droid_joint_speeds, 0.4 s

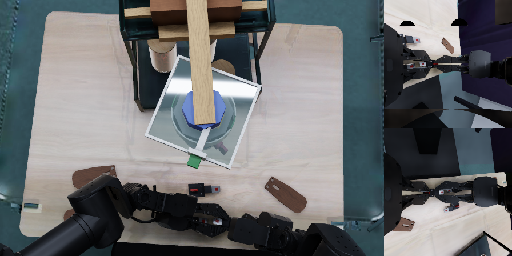R joints 10 -42 53 -130 15 59 33, 170 -68 24, 7 37 -93, 98 -17 0, 6. L joints -3 38 -51 -91 -4 -3 -45, 178 -18 19, -12 -79 -60, -99 15 0, 20. Camera 167 53 1206, 20 1 -98, 6 -100 0

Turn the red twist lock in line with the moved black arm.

[0.00, 0.00, 0.00, 0.00, 0.00, 0.01, 0.00, 0.81, 0.00, 0.00, 0.00, 0.00, 0.00, 0.00, 0.00, 0.95]
